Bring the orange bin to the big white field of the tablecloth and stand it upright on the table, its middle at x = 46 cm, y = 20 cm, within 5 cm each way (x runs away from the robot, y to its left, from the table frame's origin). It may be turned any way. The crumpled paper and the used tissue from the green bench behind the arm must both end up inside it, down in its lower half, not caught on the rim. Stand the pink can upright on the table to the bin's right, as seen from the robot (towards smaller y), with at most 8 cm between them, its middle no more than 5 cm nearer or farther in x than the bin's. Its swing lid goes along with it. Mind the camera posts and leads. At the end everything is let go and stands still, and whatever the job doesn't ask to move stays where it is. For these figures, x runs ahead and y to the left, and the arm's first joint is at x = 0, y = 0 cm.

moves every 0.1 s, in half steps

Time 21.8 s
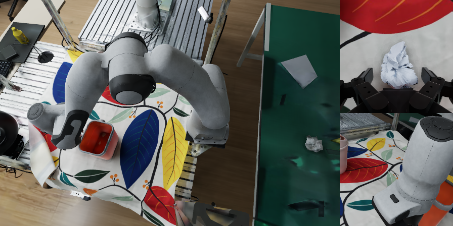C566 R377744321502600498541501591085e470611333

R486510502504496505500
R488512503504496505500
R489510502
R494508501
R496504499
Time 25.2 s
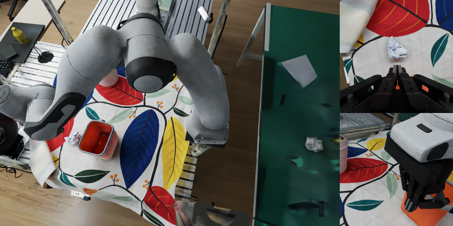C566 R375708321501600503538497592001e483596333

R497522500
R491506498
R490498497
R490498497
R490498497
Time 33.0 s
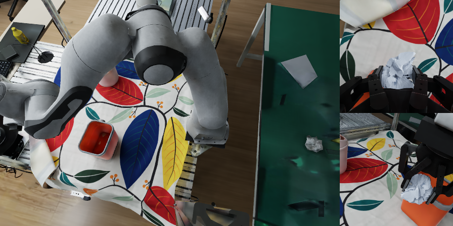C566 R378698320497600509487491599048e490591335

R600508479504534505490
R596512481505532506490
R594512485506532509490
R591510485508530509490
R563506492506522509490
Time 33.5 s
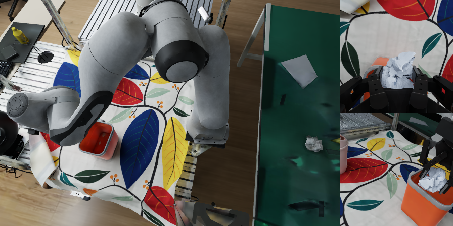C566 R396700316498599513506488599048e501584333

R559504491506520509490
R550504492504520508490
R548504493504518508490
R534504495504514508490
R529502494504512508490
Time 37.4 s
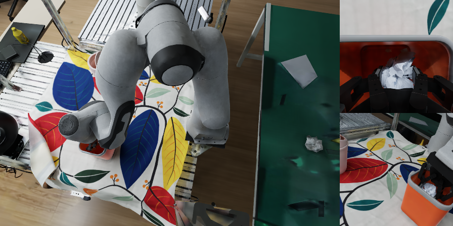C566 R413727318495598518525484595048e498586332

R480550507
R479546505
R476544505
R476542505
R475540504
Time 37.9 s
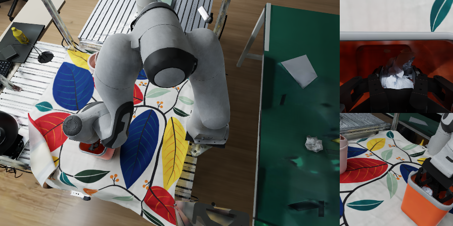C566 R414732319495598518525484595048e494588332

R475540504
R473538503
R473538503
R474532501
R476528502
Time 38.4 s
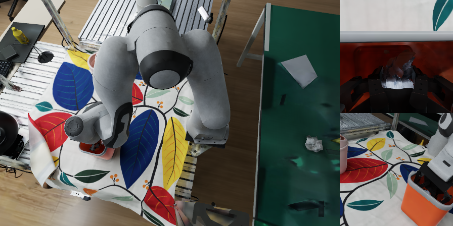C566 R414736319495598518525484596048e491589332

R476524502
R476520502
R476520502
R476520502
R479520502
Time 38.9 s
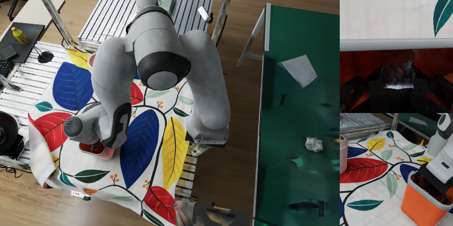C566 R413736320495598518525484595048e490590332

R484516501
R493510500
hold
R501494498
R503490500
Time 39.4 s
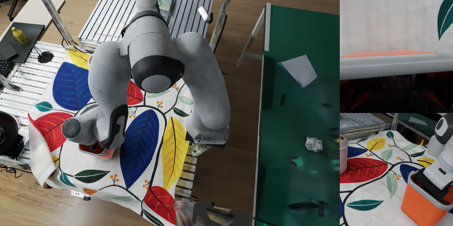C566 R410739320496598518525484595048e487593332

R504490501
R505492504
R505492504
R505492504
R505492504
R506492502
R508494503
R508496503
R509498502
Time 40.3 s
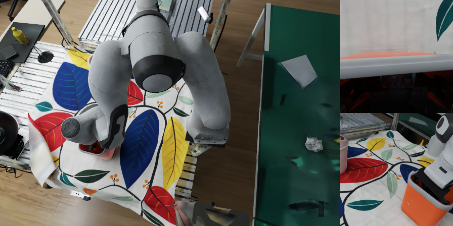C566 R410738320496598518525483595048e487592332

R507500500
R507500500
R504500501
hold
hold
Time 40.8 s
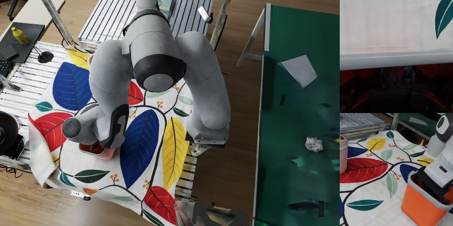C566 R411738320496598518525483595048e488592332

hold
hold
R498502499500500500514
R498502499500500500511
R498502499500500500511
R498502499500500500507
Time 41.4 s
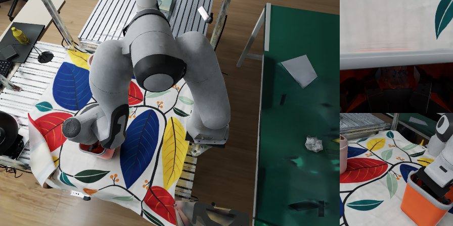C566 R411738320496598518525483595059e488592332

hold
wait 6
R500472493
R501442488
R503398480
R507364473
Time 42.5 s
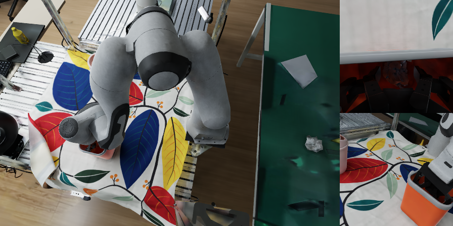C566 R410732318495598519526483595059e493589331

R511340471
R516332472
R535342473497496498500
R551356471495496496500
R574394470491494496500
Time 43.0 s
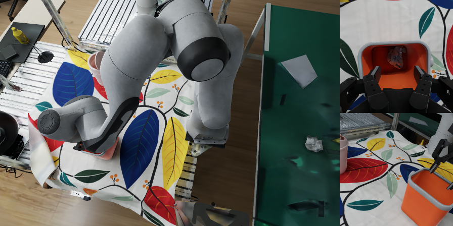C566 R411705313495598520527482595059e510580331

R591428471489494494500
R599454474489494494500
R606466474491494496500
R607468473491494496500
R607468473491494496500
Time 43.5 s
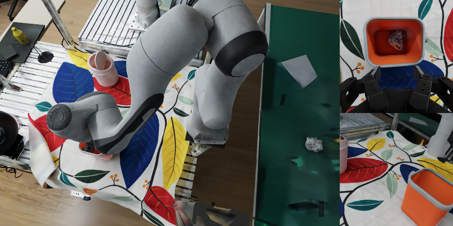C566 R426694308496599516526486595059e528576331

R607464473491494496500
R607462473490494497500
R605464473490494497500
R606464471490494497500
R606464471488494496500
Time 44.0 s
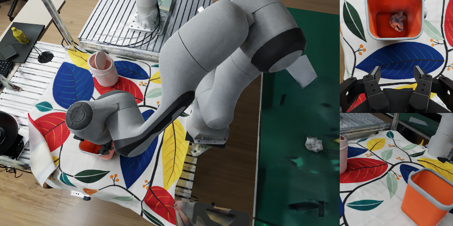C566 R442688304497599513526488596059e546576334

R605466473488494496500
R605466473487494498500
R605466473488494499500
R603466472488494499500
R603468472488494499500
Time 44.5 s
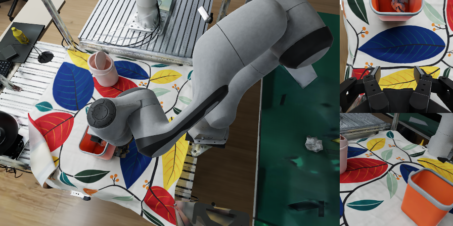C566 R459682299499600509525492597059e564580340

R604468470488494499500
R603470469488496499500
R604472467488498499500
R604476467490498500500
R602478466490498500500
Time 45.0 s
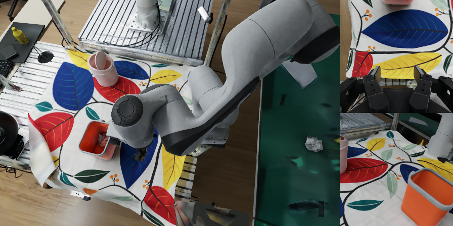C566 R476676294500600505522495597059e579588349

R603480465492498501500
R603482465492498501500
R602484463492498501500
R602488463493496500500
R603490462493496500500
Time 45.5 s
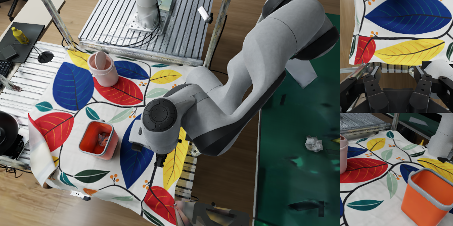C566 R495671287500600503521497598059e588598361

R600492462493496500500
R603494462494496501500
R603496462496496499500
R602498463e521550545
R602500466496496499500e518548543
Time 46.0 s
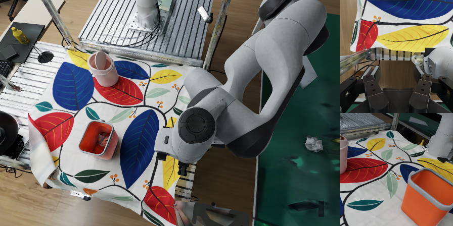C566 R510670281499600502520498598059e590605370

R601500468496496499500
R600498469496496499500
R604498470496494499500
R607498473496494499500
R607498473497494498500
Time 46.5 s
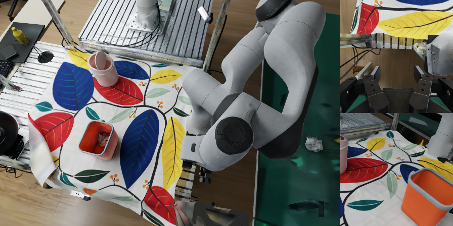C566 R528671276499600501518499598059e591611377

R608498475497494498500
R609500477497494498500
R607502480497494498500
R610506482497494498500
R611508485497494498500
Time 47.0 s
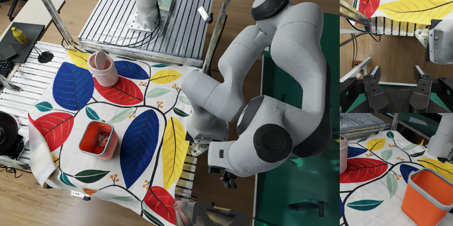C566 R546672272499600501516499599059e589615383

R610508487498494499500e486516529
R610508489498494499500e484512528
R612510491500494497500
R612512491498492496500
R613514492499492494500
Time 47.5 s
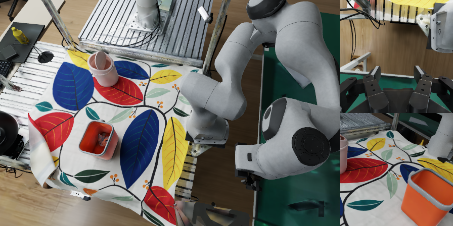C566 R564674271498600500514500599059e586617388

R613514492501494496500
R610514492501494496500
R612516493501494496500
R616518494501494496500
R615518496502494494500e488478493
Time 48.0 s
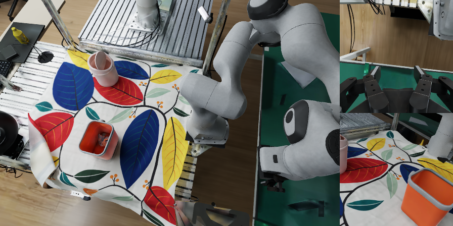C566 R579676270497600499512501599059e586619390

R617520497502494494500e486472492
R620520496503492492500
R620522496503492492500
R620526502506492492500
R621528505506494492500
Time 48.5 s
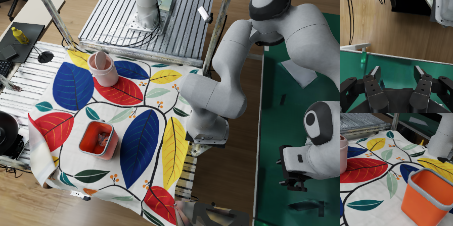C566 R596679270496600498510503599059e585619391

R620528509506494492500
R618528515504494491500e486462482
R618530522506492489500e484462485
R616530528506492489500
R614532537507494490500
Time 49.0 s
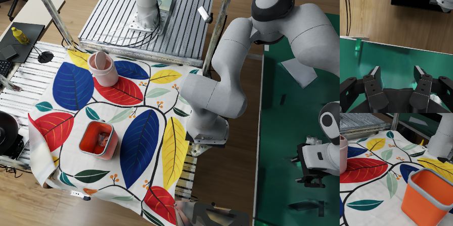C566 R613684273495600497507503600059e585619390

R612534543507494490500
R608534545507494490500
R606536549507494490500
R604536552506494492500e488476493
R601534552506494492500e488476493
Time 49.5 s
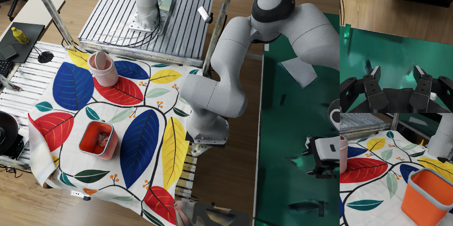C566 R630690281495600497505503600059e584620392

R602534558507494490500
R602534561508494489500
R600534559507494490500
R600534559507494490500
R601536562509494492500
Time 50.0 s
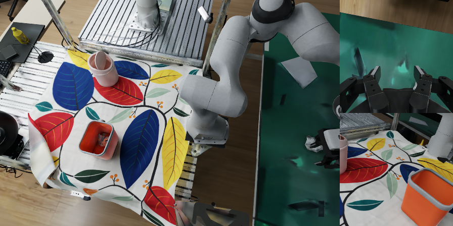C566 R645696290496600497503504600059e583621393

R599534561509496492500e505482484
R599534561509496492500e509482482
R600534559509496492500
R600534559509494492500
R599536558509496492500
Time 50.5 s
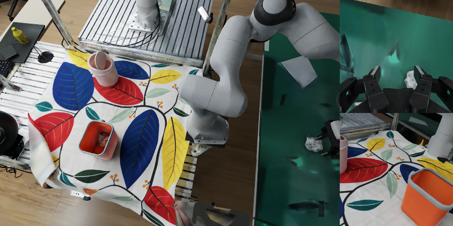C566 R659702301496600496501505600059e584623394

R600538557510496493500
R598540553510496493500
R594548547510496493500
R589554541508496493500e537506470
R581556535508498493500e536510472
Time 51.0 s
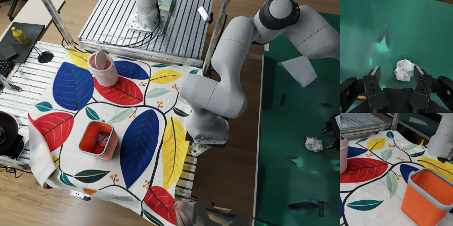C566 R671709309497600497499503600059e587625393

R566548529508498493500
R557542524509498494500
R549538518509498494500
R544536515506500495500
R540534513506500495500
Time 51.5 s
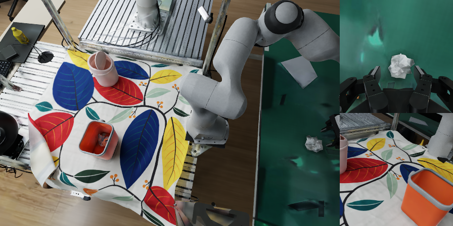C566 R677716313497600498499502600059e590627391

R537532510505500494500
R536530509505500494500
R534530508504500495500
R532530507
R534530505
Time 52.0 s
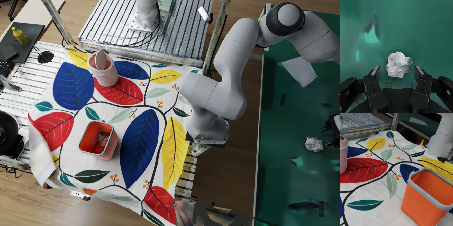C566 R680720315498600499499501600059e591628390

R532526504
R529522501
R527518500
R524516501
R524516501504498495500
